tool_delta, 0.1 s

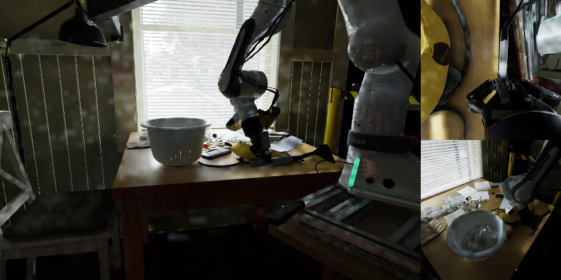R 199 275 893, 31 76 -57, 17 -64 -75, 19. Camera 322, 0 22 98, 100 -1 0

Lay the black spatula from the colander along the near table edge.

R495475496502498502481
